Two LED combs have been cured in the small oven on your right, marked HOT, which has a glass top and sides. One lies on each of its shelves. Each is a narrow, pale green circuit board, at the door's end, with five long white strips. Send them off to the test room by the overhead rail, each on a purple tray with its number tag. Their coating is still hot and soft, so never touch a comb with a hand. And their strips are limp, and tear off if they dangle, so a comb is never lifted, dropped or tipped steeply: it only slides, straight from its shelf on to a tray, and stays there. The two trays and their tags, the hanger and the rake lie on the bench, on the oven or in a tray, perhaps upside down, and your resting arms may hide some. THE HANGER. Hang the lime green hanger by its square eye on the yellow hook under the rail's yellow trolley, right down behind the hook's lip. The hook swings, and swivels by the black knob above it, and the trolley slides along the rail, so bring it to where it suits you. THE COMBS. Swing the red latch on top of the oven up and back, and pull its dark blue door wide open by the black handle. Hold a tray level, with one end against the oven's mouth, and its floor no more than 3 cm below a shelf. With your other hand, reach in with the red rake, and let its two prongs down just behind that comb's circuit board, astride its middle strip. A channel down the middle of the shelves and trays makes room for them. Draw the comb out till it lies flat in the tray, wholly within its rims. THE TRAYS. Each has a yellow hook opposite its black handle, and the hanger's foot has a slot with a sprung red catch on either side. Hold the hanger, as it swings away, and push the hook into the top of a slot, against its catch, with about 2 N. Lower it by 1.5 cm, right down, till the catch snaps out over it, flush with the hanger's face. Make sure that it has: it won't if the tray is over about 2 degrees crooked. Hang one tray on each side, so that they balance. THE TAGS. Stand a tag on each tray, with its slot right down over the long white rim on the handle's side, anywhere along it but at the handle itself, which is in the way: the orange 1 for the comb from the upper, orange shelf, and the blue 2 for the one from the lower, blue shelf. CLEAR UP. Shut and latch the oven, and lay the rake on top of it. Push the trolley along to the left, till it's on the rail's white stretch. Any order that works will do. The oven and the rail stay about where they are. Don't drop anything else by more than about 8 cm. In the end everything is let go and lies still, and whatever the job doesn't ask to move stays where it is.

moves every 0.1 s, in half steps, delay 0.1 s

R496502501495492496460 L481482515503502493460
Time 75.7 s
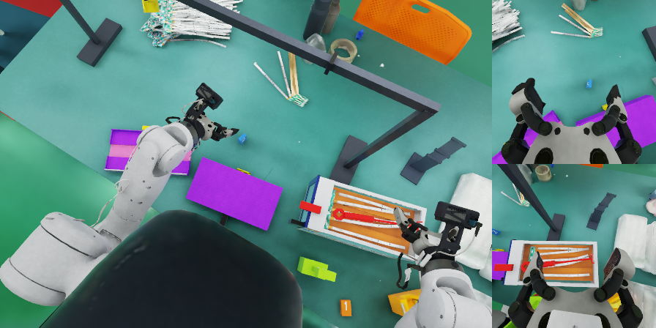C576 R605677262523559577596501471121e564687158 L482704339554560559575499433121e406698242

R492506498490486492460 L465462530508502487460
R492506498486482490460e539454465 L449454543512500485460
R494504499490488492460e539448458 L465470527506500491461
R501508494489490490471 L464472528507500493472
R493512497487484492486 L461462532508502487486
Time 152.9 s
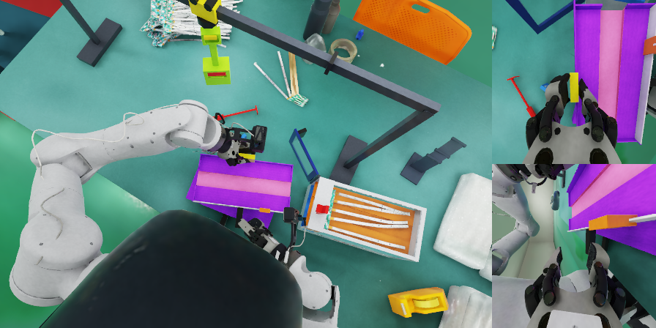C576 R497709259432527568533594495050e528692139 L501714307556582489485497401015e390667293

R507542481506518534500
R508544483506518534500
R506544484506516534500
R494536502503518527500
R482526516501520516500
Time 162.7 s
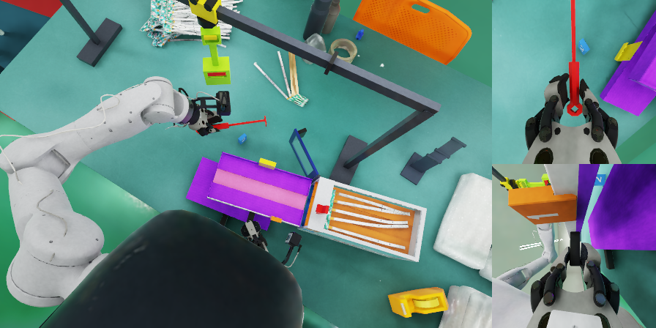C576 R499718260462501592500600499019e502685133 L477721334550586504509499400018e379661290

L523470469503508501490e504508499
L530468454500512500490
L537462440499514498490
L525474465502508499490
L525478462500510500490
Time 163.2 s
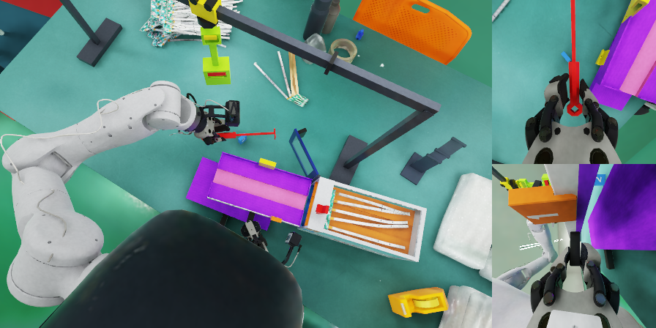C576 R499718260462501592500600499019e502685133 L483713324550587500501500400018e380662291

L529476450501512502490
L539468439500514500490
L525478462500510500490
L527480461500510500490
L531480449500512500490
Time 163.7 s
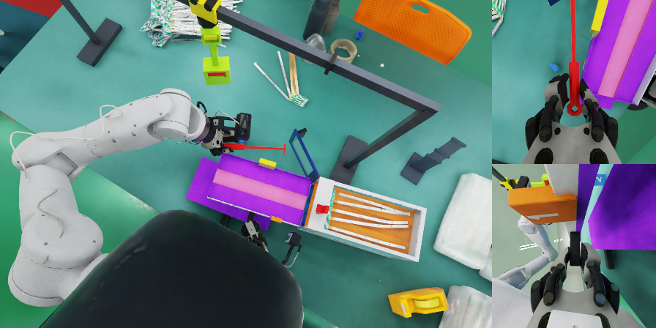C576 R499718260462501592500600499019e502685133 L489708313548588496492500400018e384663293

L541474435500516500490e528496520
L526482459500510500490e516486521
L526486459502510499490
L531490449501512502490
L538490437501516502490
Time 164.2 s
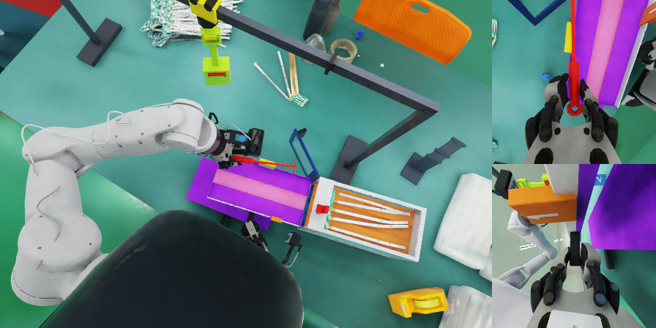C576 R499718260462501592500600499019e502685133 L497705300547588491481500402018e390663296

L528490458500510500490e524488518
L520502468500508500490e515482519
L514510474501508502490
L516512470500508500490
L515508476
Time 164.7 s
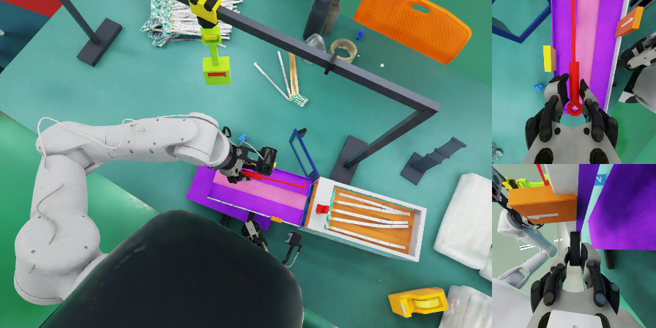C576 R499718260462501592500600499019e502685133 L502705291545588487473500404018e396663299

L511508481500504500490e510486512
L510506482e510482515
L505504492
L506504494501502502490
L508504490
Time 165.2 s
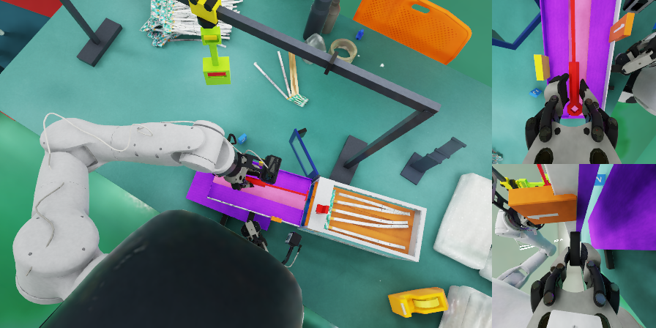C576 R499718260462501592500600499019e502685133 L505707287545588486471499404018e398661301

L508504490500504500490e508488509
L505504490e505484511
hold
hold
hold
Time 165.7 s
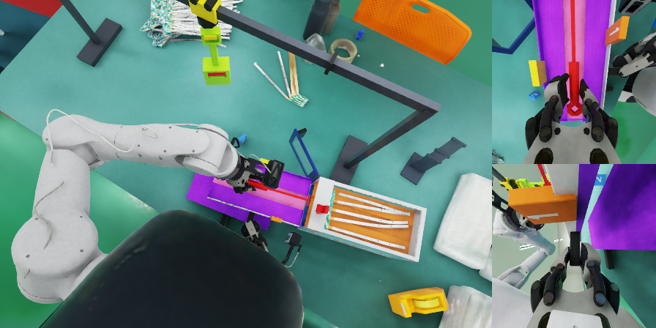C576 R499718260462501592500600499019e502685133 L506708285544588485469499405018e401661302

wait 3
R504500499 L517500496
R509500499 L532500494501502502490
R513500498 L550500484
R513500498 L557500482
R509500499 L561500480e564498511
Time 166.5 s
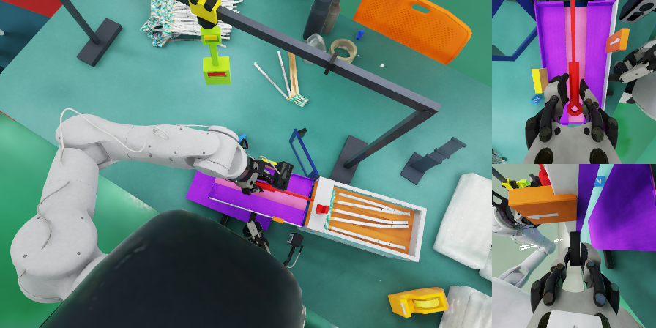C576 R501718260462501592500600499019e503685133 L514708283544589485469500405018e409662303

L561500480e563490512
L562498481
L561498480
L537504488
L513510494502500503490
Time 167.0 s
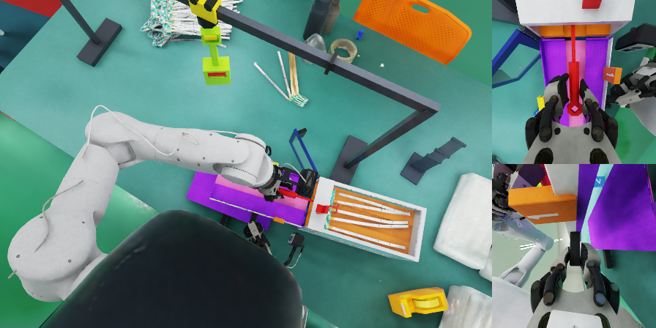C576 R501718260461501592500600499019e503685133 L527708279544589485469500405018e422661304

L502514499502500506490e513482508
L503514498e514478510
L502508503
L498504501
L486500504
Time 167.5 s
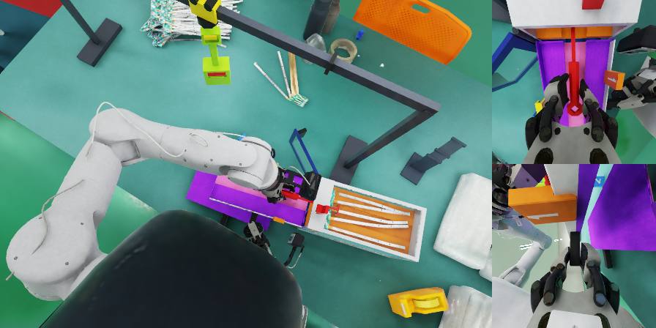C576 R501718260461501592500600499019e503686133 L528711279542590486469500405018e424659305

L475500509
L469502511
L469500508
L469500508e472482509
L471500510e472480509
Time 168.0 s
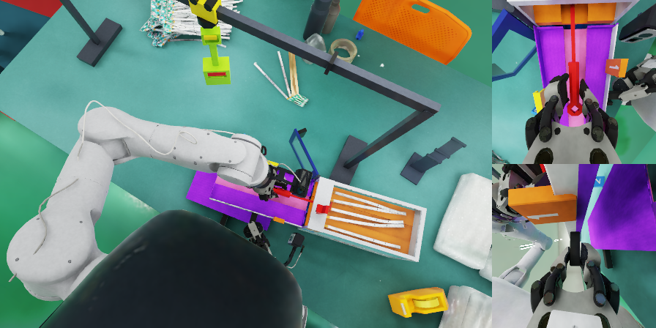C576 R501718260461501592500600499019e503686133 L521710281542590485469499405018e417658306

L468502514
L469502511
L468502509
L468500509
L468500509
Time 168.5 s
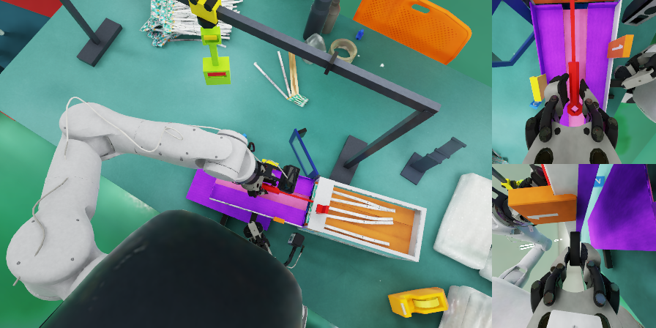C576 R501718260461501592500600499019e503686133 L513711284542590486469500405018e409655307

L468500509
L468502509501500502490
L468504509
L465506509
L462506511499500503490
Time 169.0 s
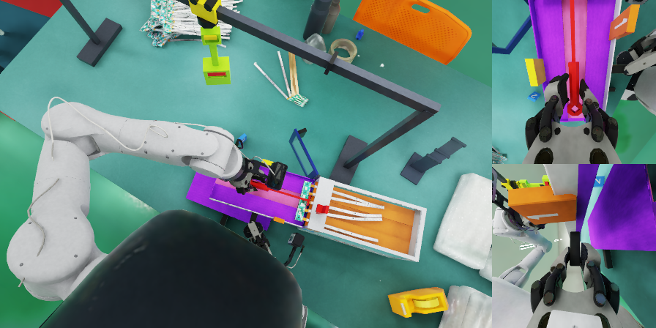C576 R501718260461501592500600499019e503686133 L505711286541590486469500405018e401652306

L458504513
L457504514
L455504515501500502490
L452504515
L450504516
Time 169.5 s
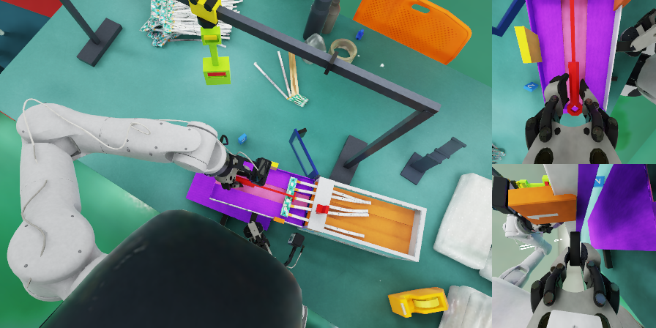C576 R501718260461501592500600499019e503686133 L494712289540591486468500405018e390649303

L447504518501498502490
L447504518
L447502518
L445502519
L447502518
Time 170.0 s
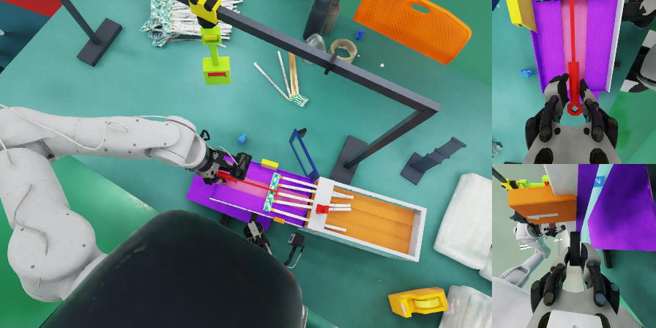C576 R501718260461501592500600499019e503686133 L481712293540591487469500405018e378643298

L447502518
L446502516
L445502519
L445502519
L445502519
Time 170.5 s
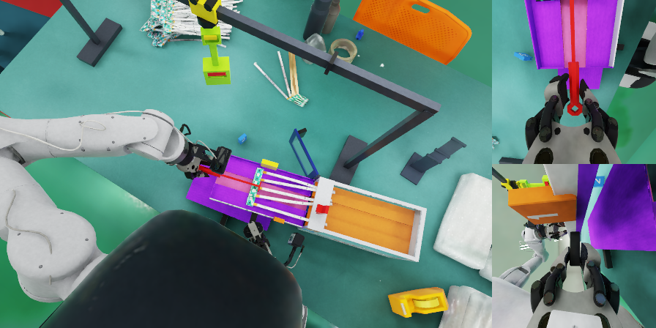C576 R501718260461501592500600499019e503686133 L468712298540591487469500405018e368635291

L447502518
L449502517
L452502515
L464502511
L472504509
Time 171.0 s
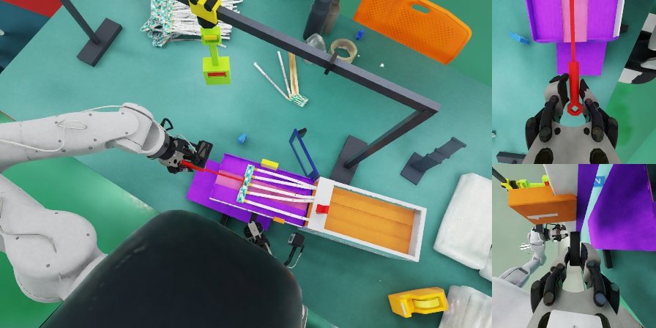C576 R501718260461501592500600499019e503686133 L457712301540591487469500405018e362629285

L474502508
L476502506
L480502506
L485504503
L486504504
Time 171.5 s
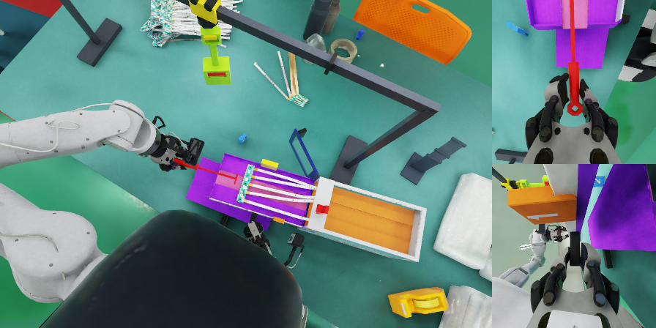C576 R501718260461501592500600499019e503686133 L453712303540591487469500405018e360626282

L486502504
L484502505
L486502504
L491502501
L496502501
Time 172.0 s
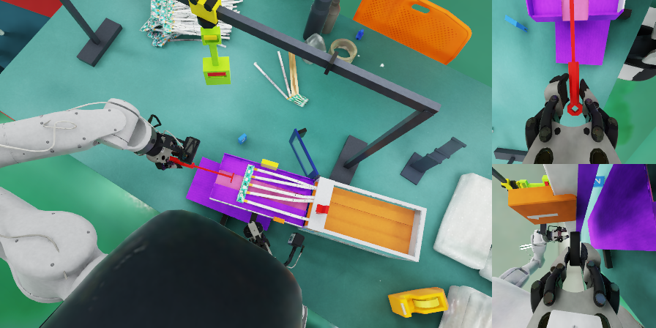C576 R501718260461501592500600499019e503686133 L450712304540591487469500405018e359625281

hold
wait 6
L511488498499502503490
L523474495498504504490
L544474490
L550484489
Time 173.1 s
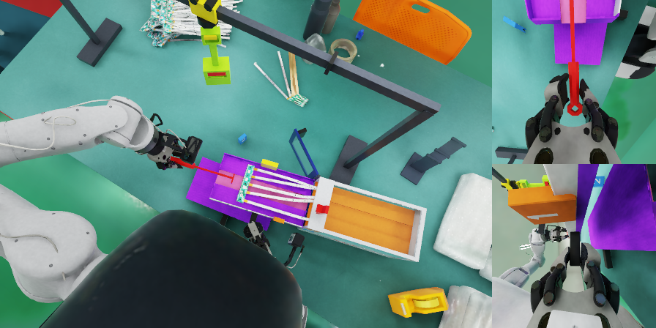C576 R501718260461501592500600499019e503686133 L453710303537592486468498405018e361627283

L554494484
L554496484
L550500482
L544502483
L527510490
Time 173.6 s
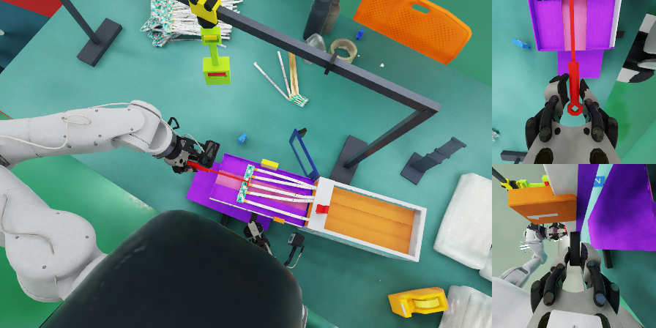C576 R501718260461501592500600499019e503686133 L465710299537592486468499405018e366632289

L511516495
L502522499
L501522497
L502512496
L503504498
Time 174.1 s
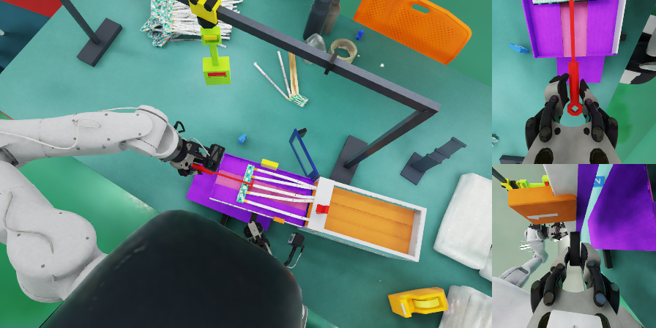C576 R501718260461501592500600499019e503686133 L466714298537592486467499405018e367634290

L491500504
L474500508
L464500511
L464500511
L466500510
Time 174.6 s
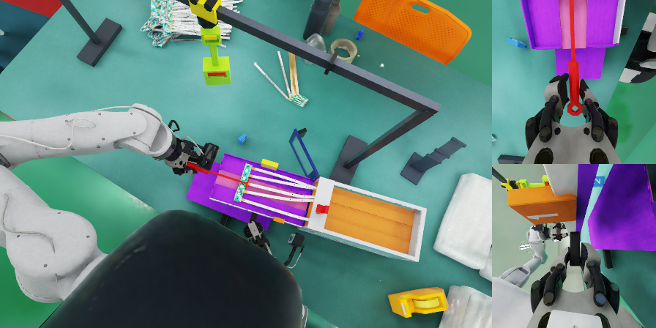C576 R501718260461501592500600499019e503686133 L460714300538591485467499406018e364632288

L464500511
L467500512
L471502510
L480502506
L483500506
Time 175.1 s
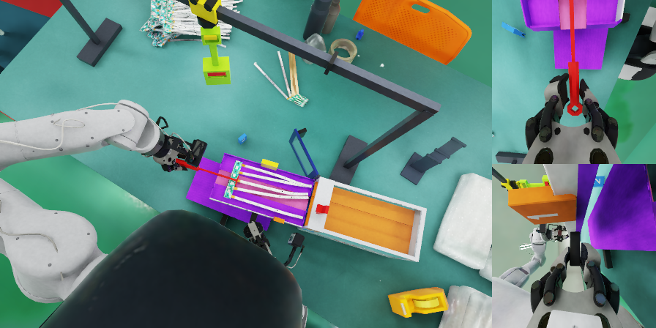C576 R501718260461501592500600499019e503686133 L453714302538592486467499406018e361628284

L484500505
L484500505
L491500504
L489500505
L489500505
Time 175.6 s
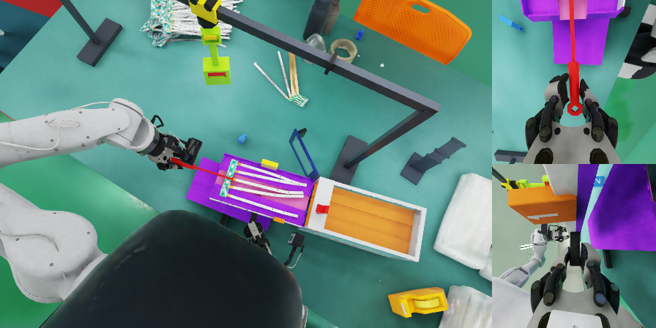C576 R501718260461501592500600499019e503686133 L450714303538591486467499406018e360626282

L486500504
L491500504
L495502503
hold
hold
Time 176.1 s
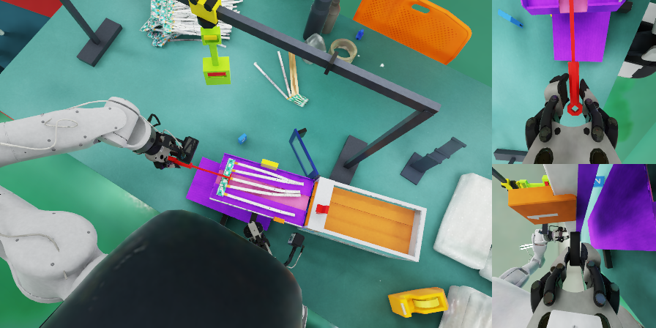C576 R501718260461501592500600499019e503686133 L448714304537592486467499405018e359625281

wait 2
L502466499
L504434499
L502436532503490498490
L494456561504478495490
L492476553502480496490
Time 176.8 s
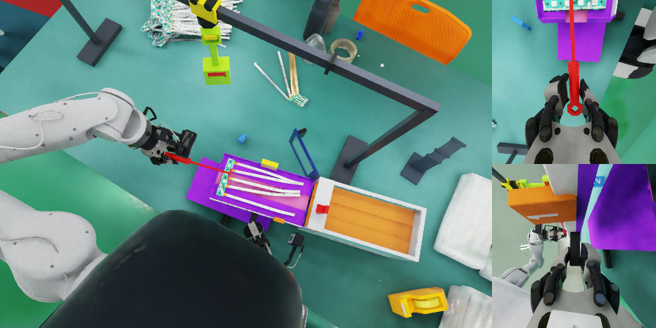C576 R501718260461501592500600499019e503686133 L448704308539591488474498403018e358623279

L491494556502480496490
L490506566501474494490
L490510561501474494490
L491512559501476494490
L492514565500474493490
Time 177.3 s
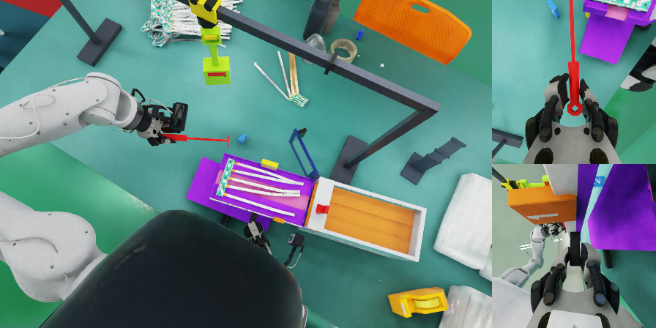C576 R501718260461501592500600499019e503686133 L446704323545589498495501400018e358623279

L492512560498476494490
L491512559499476496490
L490514566501472494490
L491514559501476494490
L496538534499486496490
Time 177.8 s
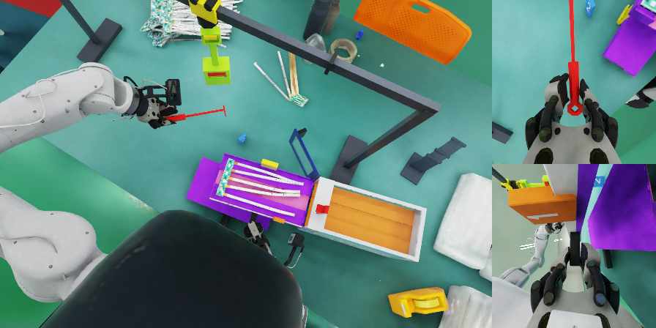C576 R501718260461501592500600499019e503686133 L443707340549587509517501402018e360625281

L500562514499494498490
L498574504497496499490
L499572503
L500574500
L501576497
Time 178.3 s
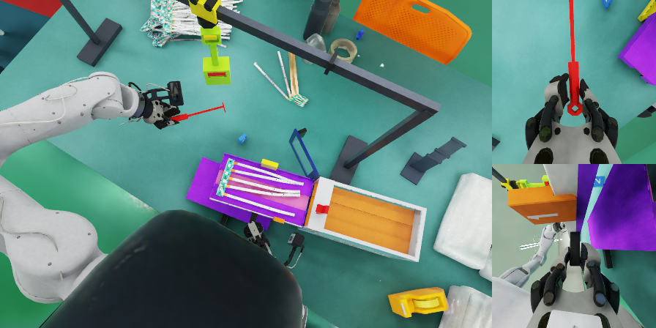C576 R501718260461501592500600499019e503686133 L443724342550586511521500402018e363630285

L499550496
L499544496
L503544501
L501548497
L502538499
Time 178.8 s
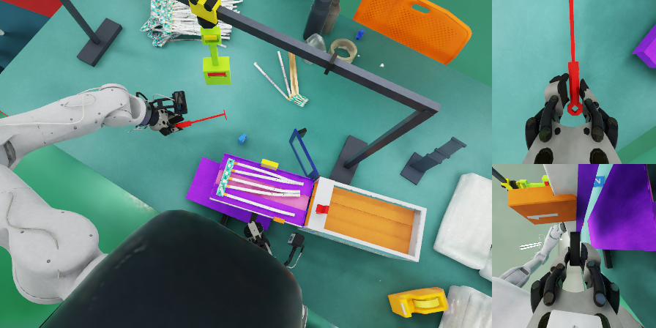C576 R501718260461501592500600499019e503686133 L442736342550586511521500402018e366636288

L500528500
L502522499e503520498
L500518500e503520498
L503516498
L502514499
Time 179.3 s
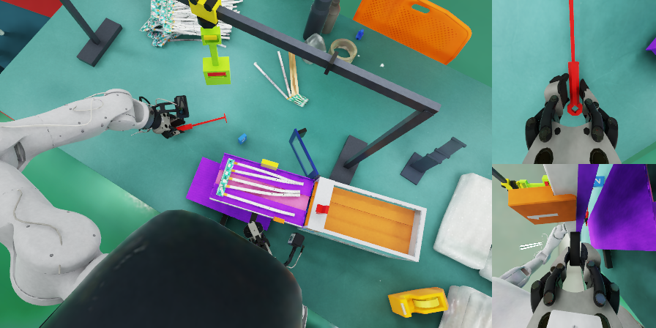C576 R501718260461501592500600499019e503686133 L442742342549586511521500402018e367640289

L503512501
L503514501
L502514499
L502508499500500500527
L503502501500500500527
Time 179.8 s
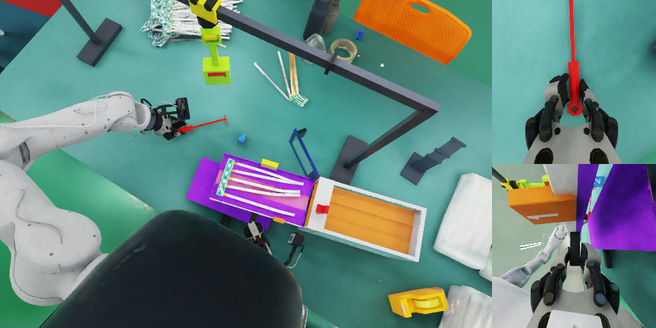C576 R501718260461501592500600499019e503686133 L442745342549586511521500402022e368642289

L503500501500500500523
L503500501500500500506
hold
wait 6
L504450502501500497500
L507402507503500493500
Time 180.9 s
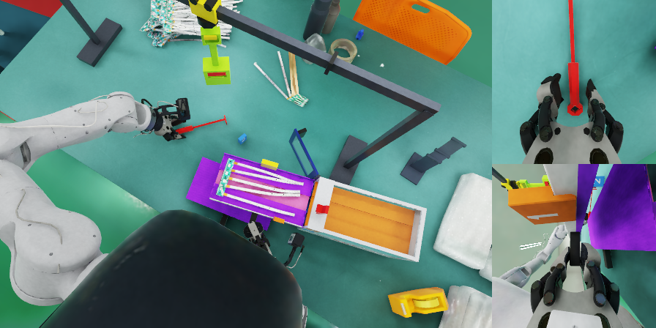C576 R501718260461501592500600499019e503686133 L443742341550586510521499402044e367640289

L518382524505504478510
L529392529504506466510
L530404535506504462507
L531406537506504462500
L530410535506506462500
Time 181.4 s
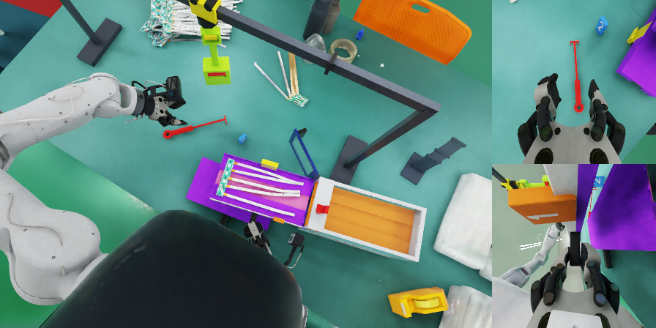C576 R501718260461501592500600499019e503686133 L451715348572568510516497401055e364633287

L531408537506506462500
L530410535505504463500
L536410534505506461500
L535410532505506461500
L534410533506506462500
